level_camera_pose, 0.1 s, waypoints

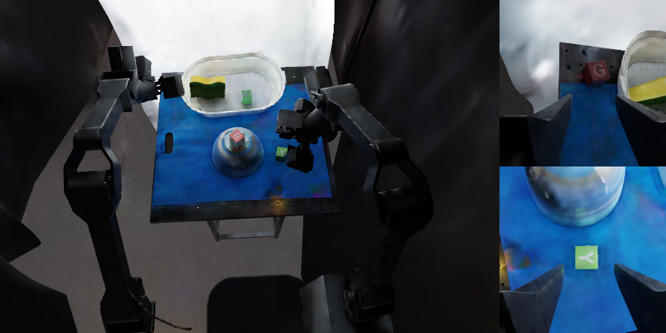R 100 749 411, -39 92 7, 17 0 98, 51. L -257 752 600, 23 74 64, 96 -27 -3, 44. Camera 817, -1 91 42, 100 1 0
R525687353461592507517500598051 L436688400523574564596473497044

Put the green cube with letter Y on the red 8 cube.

R523692352461592507517500599052 L436686401521574564595470504048
